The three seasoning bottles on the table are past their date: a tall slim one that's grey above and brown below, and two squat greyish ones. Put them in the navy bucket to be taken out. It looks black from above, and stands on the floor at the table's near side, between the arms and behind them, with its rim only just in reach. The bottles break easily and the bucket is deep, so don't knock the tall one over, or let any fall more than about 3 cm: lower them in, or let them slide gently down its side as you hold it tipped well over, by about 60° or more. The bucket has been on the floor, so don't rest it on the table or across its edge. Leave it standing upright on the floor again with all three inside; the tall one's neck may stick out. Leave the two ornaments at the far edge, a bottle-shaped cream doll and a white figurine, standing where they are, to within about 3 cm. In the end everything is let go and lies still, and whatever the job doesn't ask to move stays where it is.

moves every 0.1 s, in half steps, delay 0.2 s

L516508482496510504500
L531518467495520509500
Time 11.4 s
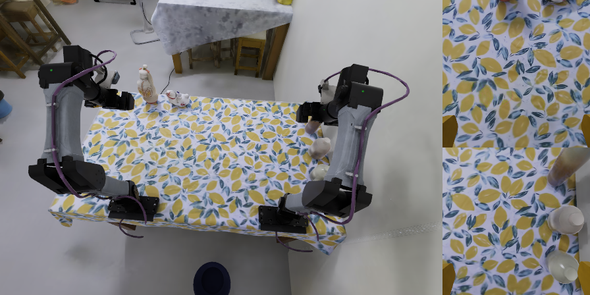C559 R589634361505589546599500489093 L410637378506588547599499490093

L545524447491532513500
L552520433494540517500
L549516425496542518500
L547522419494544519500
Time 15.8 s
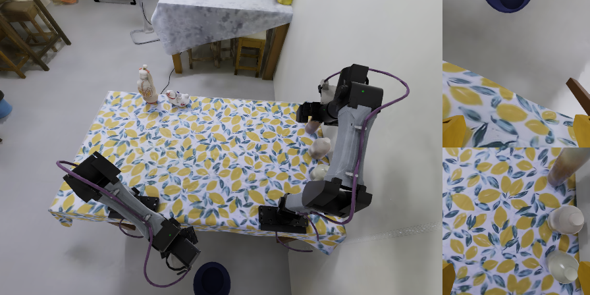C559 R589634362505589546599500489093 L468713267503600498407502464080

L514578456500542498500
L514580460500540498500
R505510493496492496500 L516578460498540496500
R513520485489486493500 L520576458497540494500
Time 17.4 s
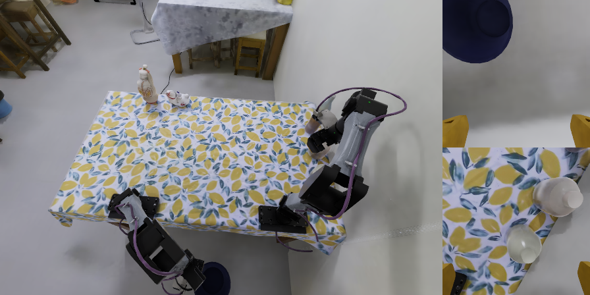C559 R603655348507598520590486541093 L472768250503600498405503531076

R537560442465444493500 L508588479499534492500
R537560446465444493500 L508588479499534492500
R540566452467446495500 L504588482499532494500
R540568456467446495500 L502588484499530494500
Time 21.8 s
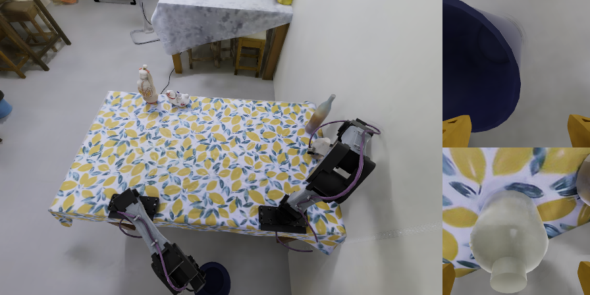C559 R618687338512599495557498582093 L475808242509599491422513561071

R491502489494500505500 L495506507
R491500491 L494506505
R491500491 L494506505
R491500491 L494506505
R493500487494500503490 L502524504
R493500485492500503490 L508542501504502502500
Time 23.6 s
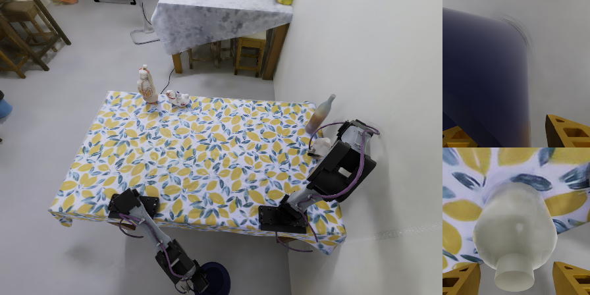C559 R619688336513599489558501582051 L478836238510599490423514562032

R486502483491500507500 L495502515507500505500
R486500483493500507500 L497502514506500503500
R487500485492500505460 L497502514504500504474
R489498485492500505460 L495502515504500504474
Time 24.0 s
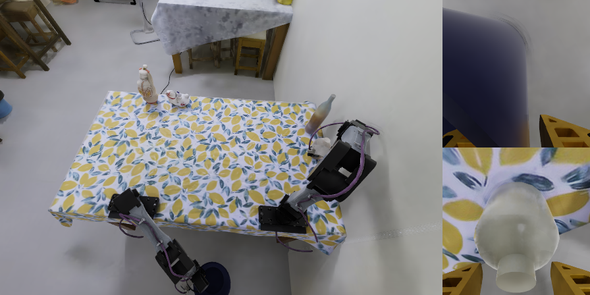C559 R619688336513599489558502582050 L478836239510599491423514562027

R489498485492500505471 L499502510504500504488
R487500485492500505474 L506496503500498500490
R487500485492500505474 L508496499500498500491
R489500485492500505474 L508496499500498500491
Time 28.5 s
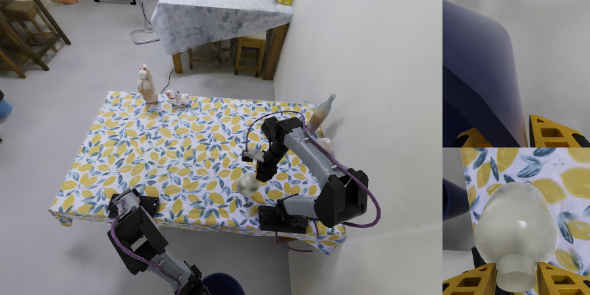C559 R538675321465588469518539590028 L481736219496592461402505521011

R405472457471500537490 L459366490469478531491
R403470455469498537490 L457368492469478533491
R403468453469498537490 L453370494471480535491
R403466455467498537490 L449370497471480537491
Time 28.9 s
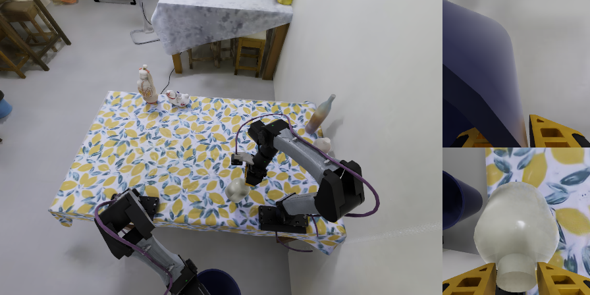C559 R528676317460582459510548587028 L475723220488589455401492510011

R405464453467498537490 L446372499472480541491
R405462453465496537490 L442374502474480543491
R405460451465494537490 L440376504476480544491
R407458451463494538490 L436378506476480546491
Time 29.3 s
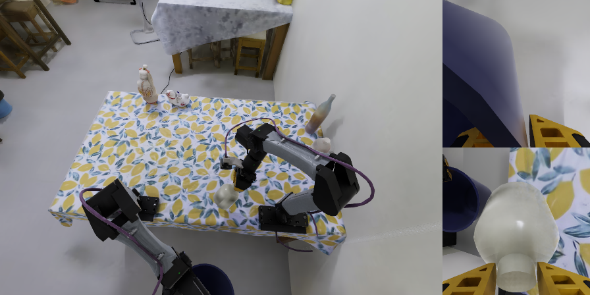C559 R517676312456574450500556583028 L467711222480584450403476499011

R407454451463494538490 L432378508476480548491
R407450451463494538490 L431380513479480552491
R407448451463492538490 L429380513479480554491
R407444451462492540490 L427380515481480556491
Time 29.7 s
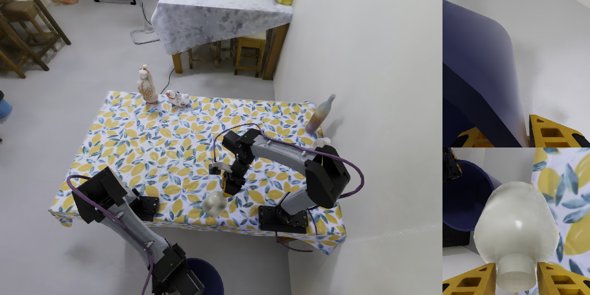C559 R507677306454565440491564576028 L459700225470578445410457489011

R407440453462490540490 L423380517483480558491
R405434453462490542490 L423380519484480560491
R405430453464488544490 L424382521484480564491
R403424453464486546490 L422382523486482566491
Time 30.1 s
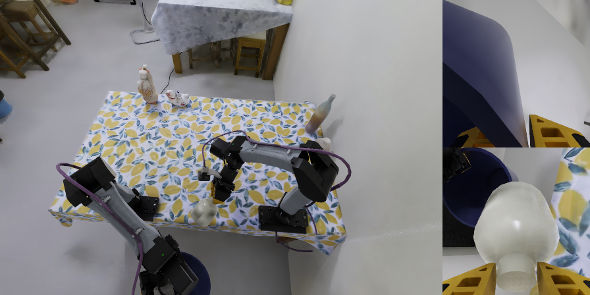C559 R497679299454555431483571568028 L450689228460570440424439479011

R403420453464484546490 L422382523488482567491
R405420453464484546490 L424382523488482567491
R426422465468486541490 L439402518487488553491
R434422466470486539490 L445406517487488551491
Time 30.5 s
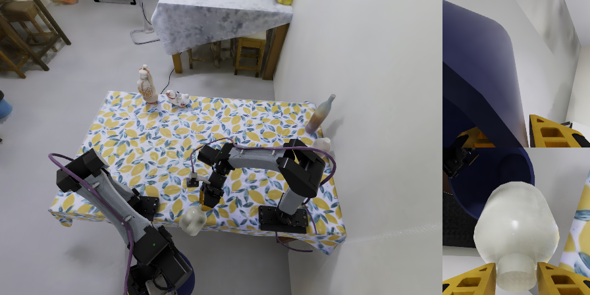C559 R485679292455544422473576559028 L440677232451559436446422470011

R440420465471486537490 L449412517489490549491
R442422461473484537490 L451412517486490547491
R453422466475484535490 L455418514486492540491
R457424470477484534490 L465428509483494532491
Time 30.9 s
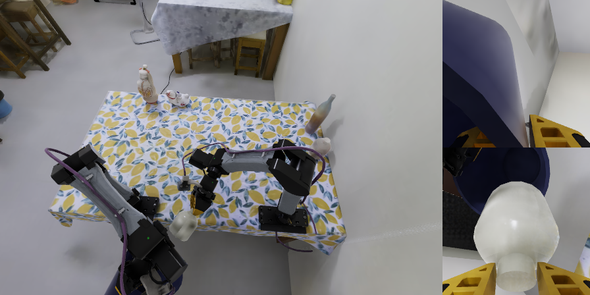C559 R480679289454538420469577555028 L436672234446553435460416465011

R461424472479486534490 L473438507482496524491
R463426469481486534490 L476446504482498520491
R467426469481484532490 L478448504482498518491
R471430471481484530490 L478446504482500518491
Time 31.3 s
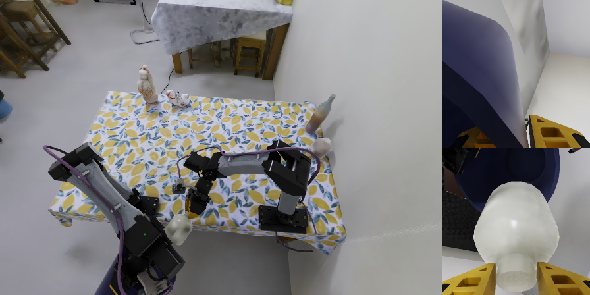C559 R475679287454535418465577553028 L434669234444550434467413463011

R473434470481484528490 L478446504480500518491
R473434468481482530490 L480446504479500516491
R477432472483482530490 L480446502479500516491
R484432475483484528490 L482446502479500516491
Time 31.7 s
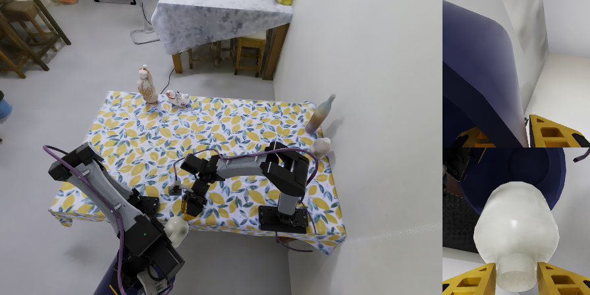C559 R473678285454534418463577552028 L433669235443550434468413462011

R486430481483484528490 L482446502479500514491
R486428481483484530490 L482446502479500514491
R488430481483484528490 L482446502479500514491
R488430481485484528490 L482446502479500514491
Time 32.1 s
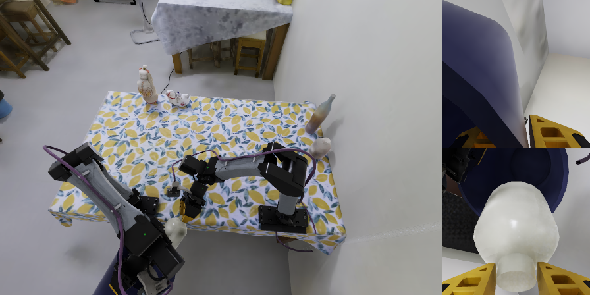C559 R472679284455533417463577551028 L433669235443550434469413461011

R490432481485484528490 L482446502479500514491
R490432481485484528490 L482446502477500514491
R490432481485484528490 L482446502477500514491
R490432481485484528490 L482450500479500514491
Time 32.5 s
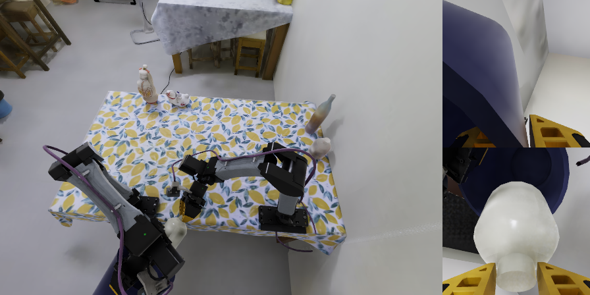C559 R471678284454533417462577551028 L433669235443549434469413462011

R490432481485484528490 L482456500481500514491
R490432481485484528490 L484458500483500514491
R490434483484486526490 L484458500483500514491
R495444484486488521490 L484458500483500514491
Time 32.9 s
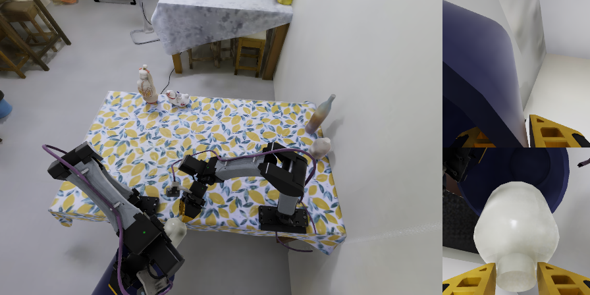C559 R471678284455531417461577550028 L433668235443548433469412463011

R503458488487490513490 L484458500483500514491
R505466489489492509490 L484458500483500514491
R507468491489492509490 L484462500483500512491
R507470491491492509490 L488470497487502511491
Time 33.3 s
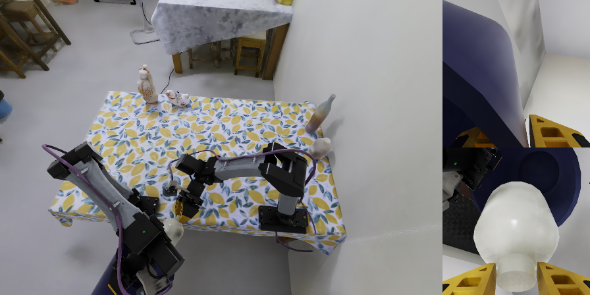C559 R469674283455527415455575548028 L433666235443546432470411465011

R507470491491492509490 L490482497491502509491
R507470491491492509490 L494488497493502509491
R507472491491492507490 L496488496493502507491
R507472491491492507490 L496490496495502507491
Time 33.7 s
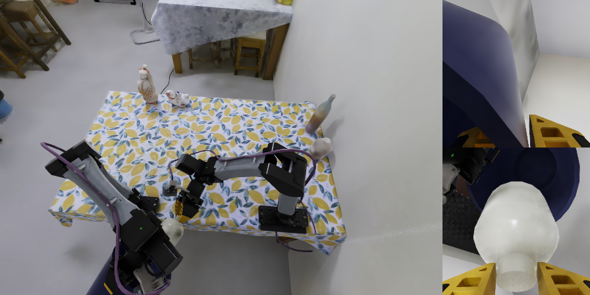C559 R469674283455526415454575547028 L431664235442543431472410467011

R507472491491492507490 L496490496495502507491
R507472491491492507490 L498490496495502507491
R507474491491492507490 L498490496492500505491
R507476491493494507490 L497490494492500505491
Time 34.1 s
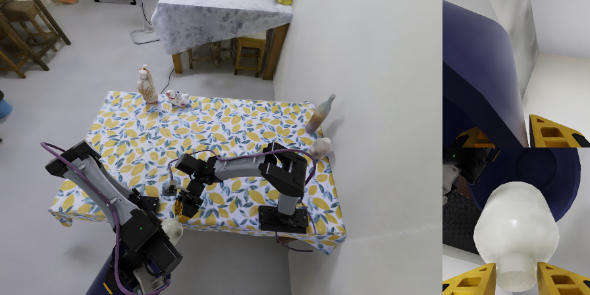C559 R469673283455526415454575547028 L431664236442543431472410467011

R509480493492494505490 L499490494492502505491
R507482493492494505490 L499488494492502505491
R507482493492494505490 L499488494492502503491
R507482493494494505490 L499488494492502503491
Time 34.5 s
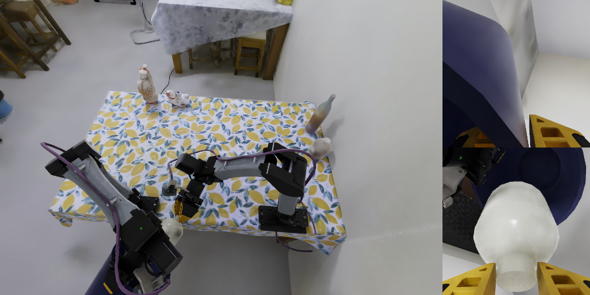C559 R469672283455525414453575546028 L431664236442543431473410466011

R507482493494494505490 L499488494492502503491
R507482493494496505490 L499488494492502503491
R507484493494496505490 L499488494492502503491
R509486493494496503490 L499490494492502503491
R509486493494496503490 L499492494492502503491
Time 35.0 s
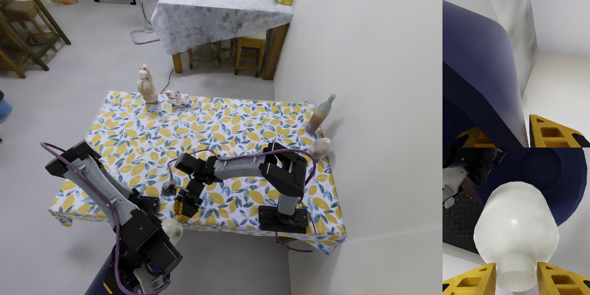C559 R469672283455524414452575546028 L431663236441542431474409467011

R509486493494494503490 L502494496
R509486493494494503490 L502496496
R509486493494496503490 L504498496
R509486493494496503490 L504500496
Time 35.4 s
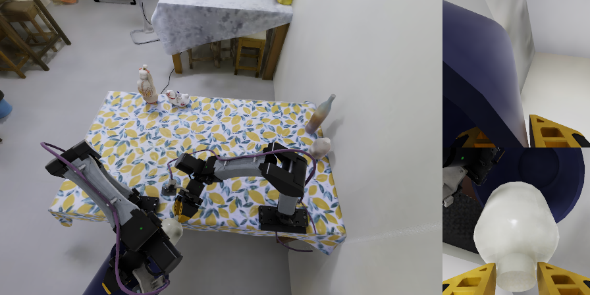C559 R469672283455524414452575546028 L431662235441540430474408469011

R509486493494496503490 L504500496
R494490480494496503490 L504500496
R481496468496498500490 L504500496
R463504453496500500490 L504500496
R453518448498504498490 L504500498
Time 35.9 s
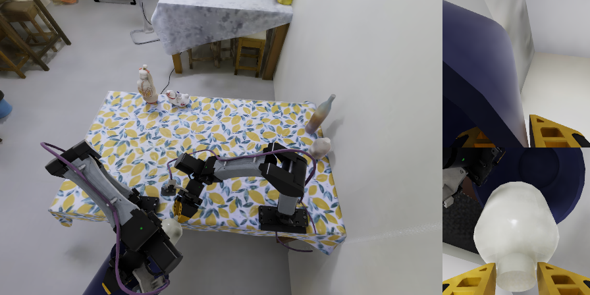C559 R468671281456523413451575545028 L430662235441540430474408470011

R451536446499508494490 L504500498
R449548449501512490490 L504502498
R445546451503512494490
R441540453504512498490
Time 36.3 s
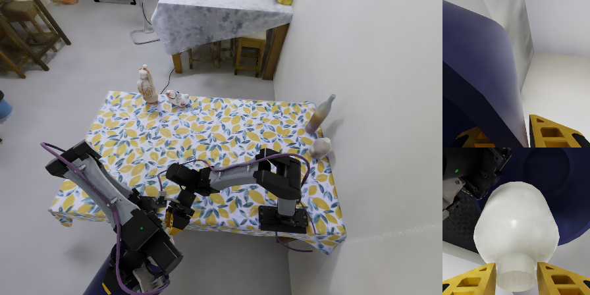C559 R462672272458523412451576543028 L431662235441539430474408470011

R438540456506514499490
R432534460506514503490
R430532462508514503490
R433534466510514501490
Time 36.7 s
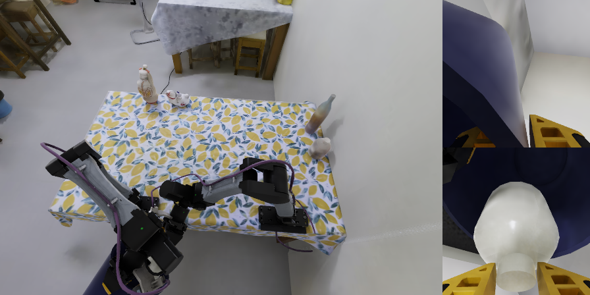C559 R457682262460527412457579544028 L431662235440539430474408470011

R437540468510514499490
R439544468512514497490
R443542471510512499490
R447540475512512499490
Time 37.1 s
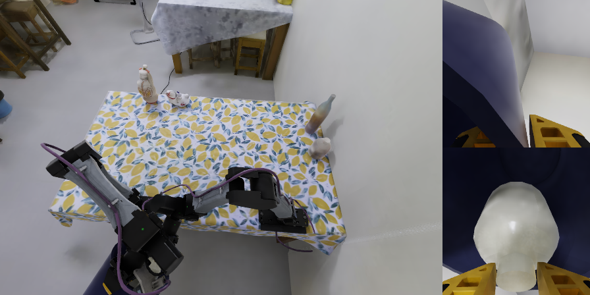C559 R449689254460531414462580547028 L431663235440539430475408470011

R458536480510512499490 L500496498
R464538483510512499490
R475540492510512497516 L502502500504498496491
R482538502508512495516 L502502500504498496491
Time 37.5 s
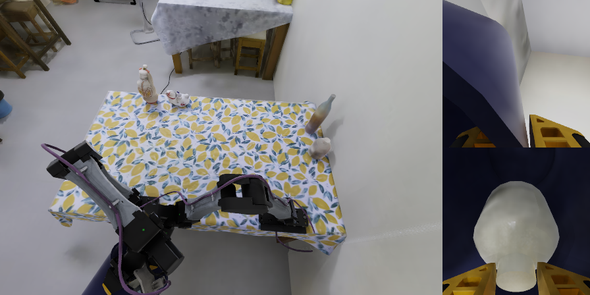C559 R443691249459533415461578549028 L431662235439537430476407471011

R485538509508512495514 L502500502504498496491
R491548513509514491500
R491548513509514491500 L500494500
R491546513509514491500 L498490498
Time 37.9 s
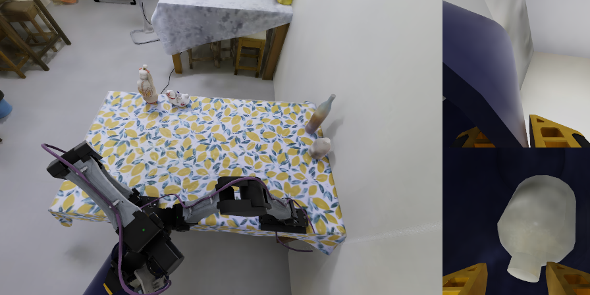C559 R442690246459532414459577549042 L431663235440540430475408469011

R505540528509514489500 L498488498
R518532542509514487500 L496488498
R536518563509514487500 L496486496
R553502575509512487500 L496484496494500501491
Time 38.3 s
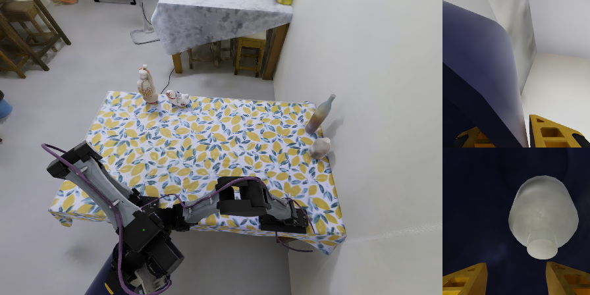C559 R442690246459532414459577549042 L431664235441542431474409467011

R558492581509512487500 L496482496492500503491
R562484581509510489500 L494482497492500503491
R569484574507506489500 L494482497492500503491
R573494567507506487500 L494482497492500503491
